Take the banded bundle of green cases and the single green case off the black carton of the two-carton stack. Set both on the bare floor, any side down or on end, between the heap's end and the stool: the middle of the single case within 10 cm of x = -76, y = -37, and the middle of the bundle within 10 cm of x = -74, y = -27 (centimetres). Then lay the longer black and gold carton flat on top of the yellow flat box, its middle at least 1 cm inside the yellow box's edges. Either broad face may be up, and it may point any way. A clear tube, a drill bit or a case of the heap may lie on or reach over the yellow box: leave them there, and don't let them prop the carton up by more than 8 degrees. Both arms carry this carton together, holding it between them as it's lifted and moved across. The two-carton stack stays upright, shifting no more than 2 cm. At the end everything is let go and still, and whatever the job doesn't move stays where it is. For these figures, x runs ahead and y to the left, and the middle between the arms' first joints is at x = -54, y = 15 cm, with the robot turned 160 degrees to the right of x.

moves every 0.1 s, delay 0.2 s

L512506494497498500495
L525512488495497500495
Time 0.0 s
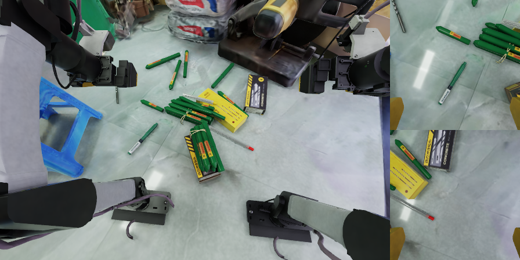C561 R576579326502588548600502492094 L441580338504589545600499494094

L532516484493494499500
L531514481494491500494
L529512481495489500494
L528512482495488500500
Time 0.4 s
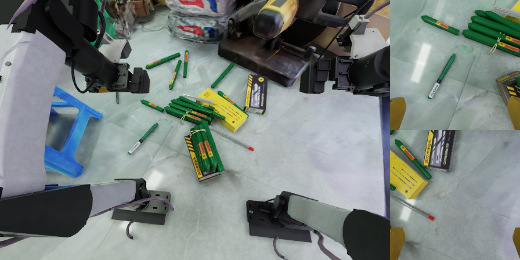C561 R576579326502588548600502492094 L450585335506593537600497491088

L528513483495487500494
L528514483494487500494
L528514483494487500500
L529515485494487500494
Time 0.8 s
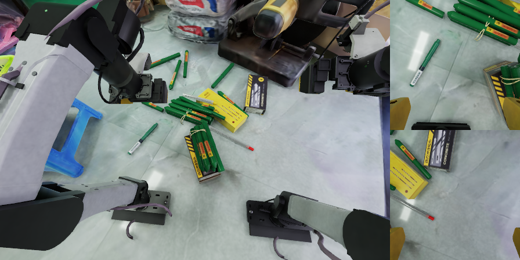C561 R576579326502588548600502492094 L462590329504596529600497496080

L530518486493487500494
L530518486493487501500
L530518485493487501495
L531518485493487500495
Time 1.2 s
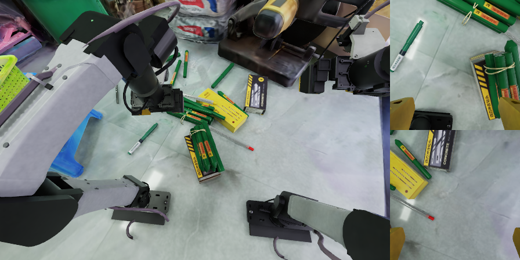C561 R576579326502588548600502492094 L472595323502597522600497502074

L531518485493488500500
L532518484493488500494
L534518484493489499494
L534517484493489498500
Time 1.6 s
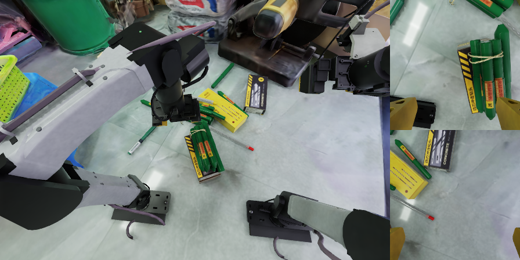C561 R576579326502588548600502492094 L484602317499599513599500510068

L525512489495491498500
L521509491495492498494
L520508492496493498494
L521507493496494497500
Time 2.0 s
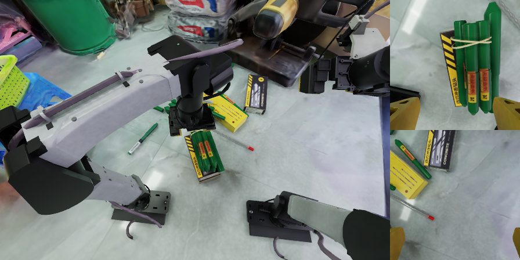C561 R576579326502588548600502492094 L493607312497600506599502517062

L520505494497495497500
L517503496498496497500
L516502497499497497500
L516500498499497497500
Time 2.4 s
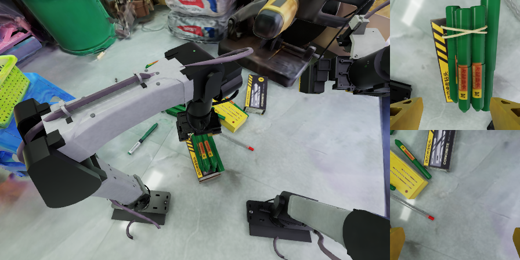C561 R576579326502588548600502492094 L497610310496600501598504521058

L515500498499497497500
L516499498499497496500
L516498499500498496500
L513497500500498496500
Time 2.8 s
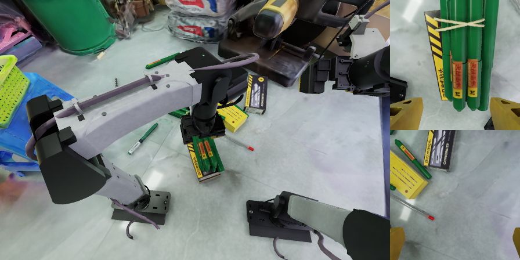C561 R576579326502588548600502492094 L500612308495600499597505523058

L511496501501499496500
L510494502501499496500
L509494502501499496500
L509494503501499496500
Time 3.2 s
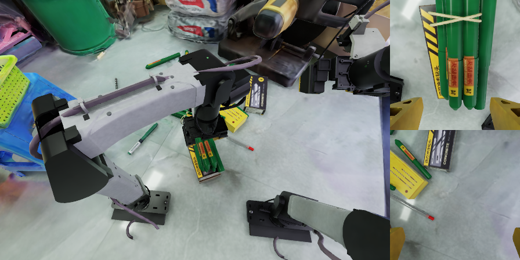C561 R576579326502588548600502492094 L501613307495600498597505524058

L509494503501499497500
L507496502
L505498501
L502499500
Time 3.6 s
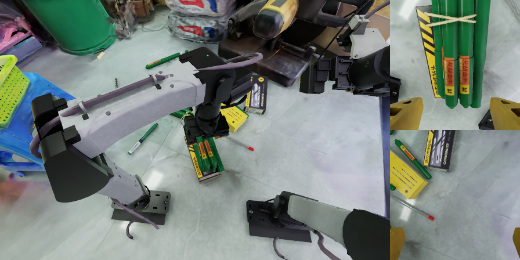C561 R576579326502588548600502492094 L502612308497600498597503525058

hold
hold
hold
L499513502
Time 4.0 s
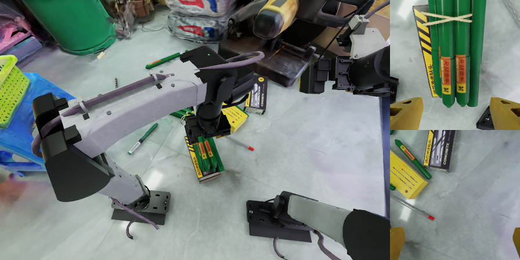C561 R576579326502588548600502492094 L503611308498600498597502525058

L497523503
L491531501
L487530498498500503500
L488523499498500503500
L488518498498500503500
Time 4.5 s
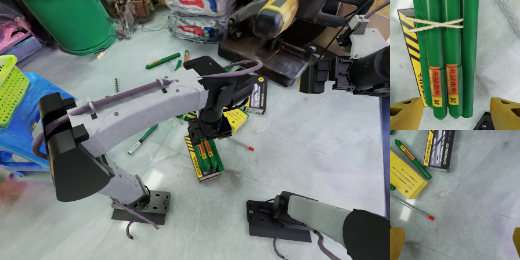C561 R576579326502588548600502492094 L505617309501600500597499525058

L489515498
L489515498
L489515498
L490514498
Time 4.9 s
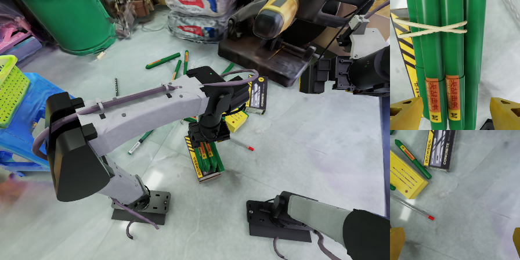C561 R576579326502588548600502492094 L505622310500600500597500526058

L490514498
L490514498
L489511498
L489509497
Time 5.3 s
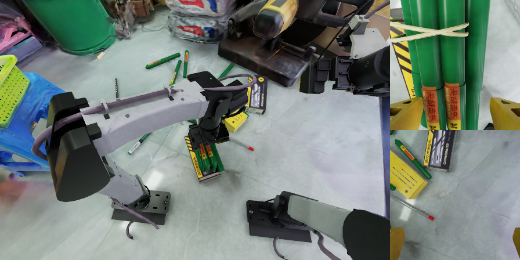C561 R576579326502588548600502492094 L505625310500600500597500526058

L489508497
L490508497
L490507497
L490507497
L492505498
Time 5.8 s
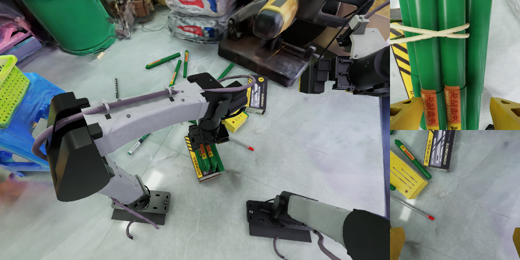C561 R576579326502588548600502492094 L505626310500600500597500526058

L496501500
L498499500
hold
hold
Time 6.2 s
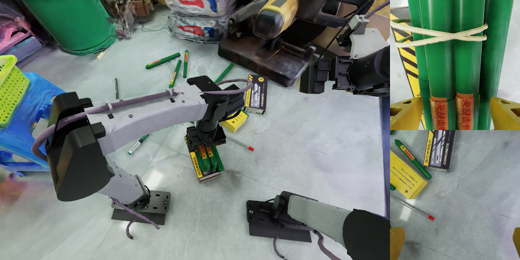C561 R576579326502588548600502492094 L502628309498600498597503525058

hold
hold
hold
hold
hold
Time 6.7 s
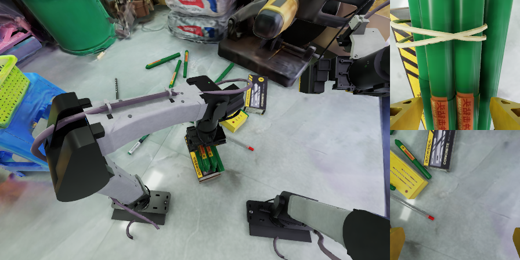C561 R576579326502588548600502492094 L502628309498600498597503525058

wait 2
L500500500500500500494
L500500500500500500494
L500500500500500500488
L500500500500500500488
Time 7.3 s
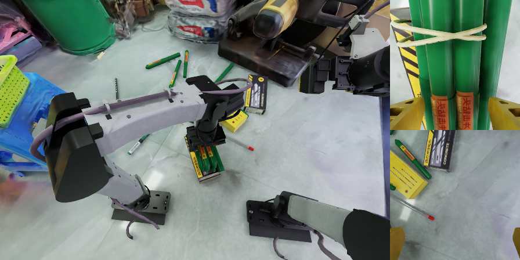C561 R576579326502588548600502492094 L502628309498600498597502525054

L500500500500500500488
L500500500500500500488
L500500500500500500488
L500500500500500500494
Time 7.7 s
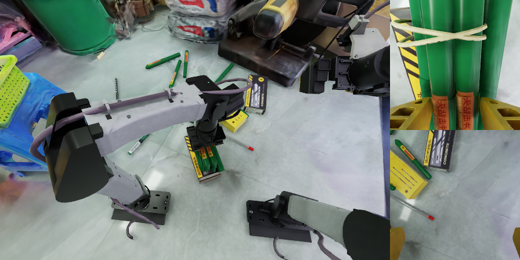C561 R576579326502588548600502492094 L502628309498600498597502525041

L500500500500500500494
L497485500500500500494
L495470499500500500504
L490458503501501499500
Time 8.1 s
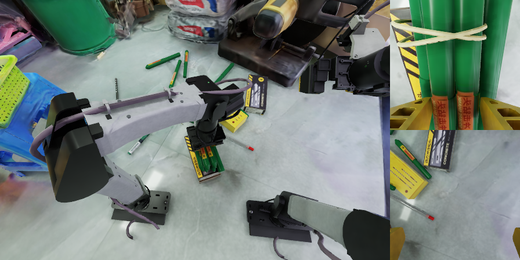C561 R576579326502588548600502492094 L502628309498600498597502525041

L492449511504503494500
L486459521506507491500
L477473524506511493500
L470485524505514495500
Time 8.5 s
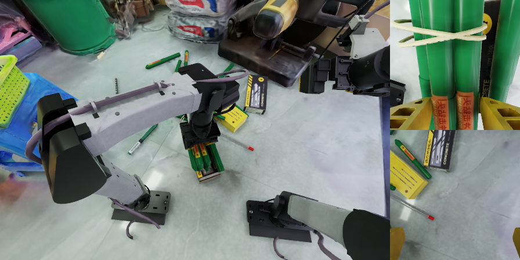C561 R576579326502588548600502492094 L496620308494600494596507525041

L479490515503513498500
L476494514502514499500
L472496516502515499500
L463497520503516499500
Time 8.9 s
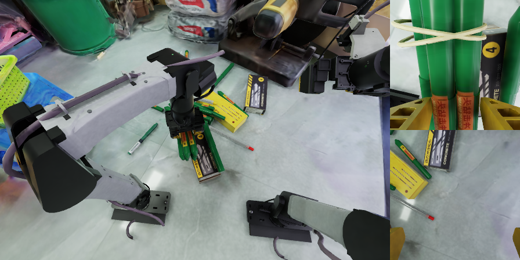C561 R576579326502588548600502492094 L488616315499600496598502519041

L475495514504514499500
L476494515504515499500
L473495519504516499500
L465497523504516499500
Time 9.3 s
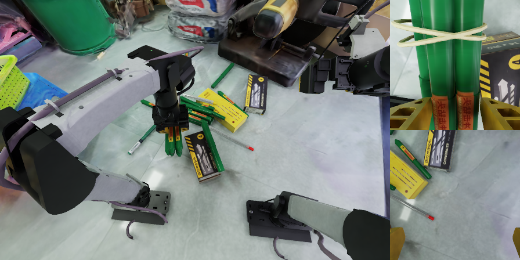C561 R576579326502588548600502492094 L477618320499600494600502509041

L476496517504514500500
L476496516503515500500
L472497519503515500500
L464499524503516500500
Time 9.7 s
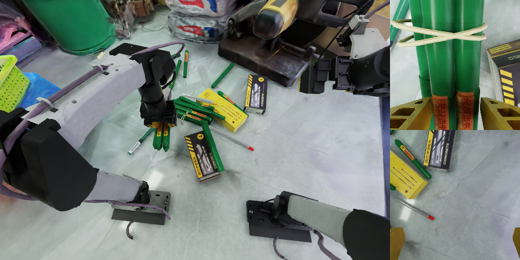C561 R576579326502588548600502492094 L467618325500600495600500499041

L476498519503514501500
L476499520502515501500
L472498523503515500500
L465498529503516500500
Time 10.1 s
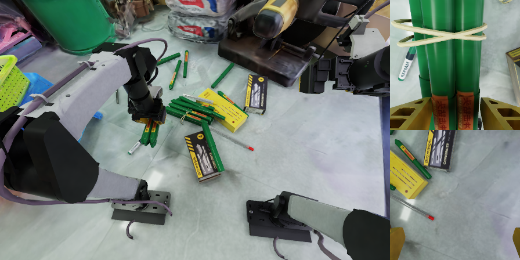C561 R576579326502588548600502492094 L457619329501600495599499489041

L476495525504514501500
L476495527505515501500
L472495529506515500500
L464498534506516500500
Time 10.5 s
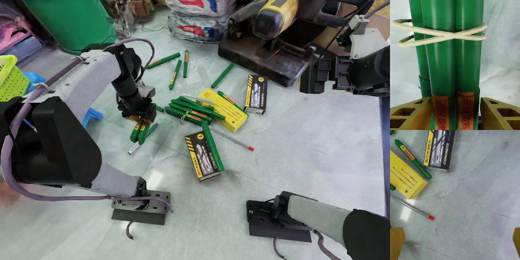C561 R576579326502588548600502492094 L448622332501600493598498481041

L475495527505514501500
L478503525505515501500
L478510525505515501500
L475516526505515501500
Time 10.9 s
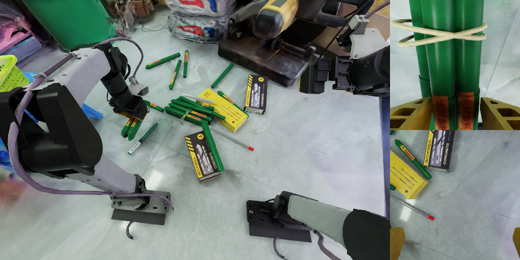C561 R576579326502588548600502492094 L439624338501600494595497469041

L480525518502514501500
L488529512501512501500
L493531506499511501500
L496520503499507500500
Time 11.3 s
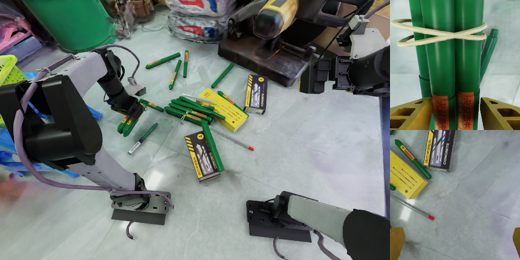C561 R576579326502588548600502492094 L432632344501600499591499458041

L496515504500506501500
L497513506501504501500
L498514506501504501500
L499514503500503501500
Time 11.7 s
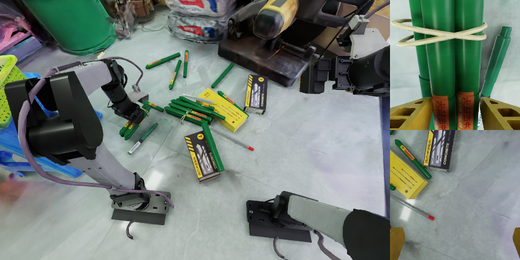C561 R576579326502588548600502492094 L431639344501600497588498452041

L499512503500503501500
L498509505
L498508506
L498508505501503501500
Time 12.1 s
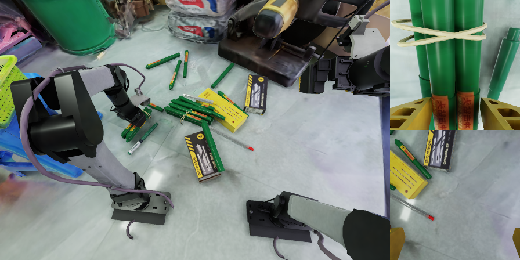C561 R576579326502588548600502492094 L431644344501600497586498450041

L498509505
L499506504
L498503505
L498501505
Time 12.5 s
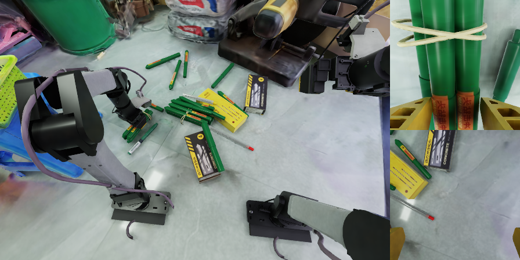C561 R576579326502588548600502492094 L431647344501600498585498448041

L498501505
L498501505
L498501505
L499501504
L499501504
L499500504
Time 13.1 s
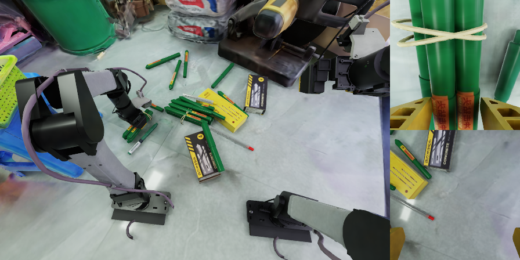C561 R576579326502588548600502492094 L431647344501600498585498447041

L499500503
L500500503
hold
hold
hold
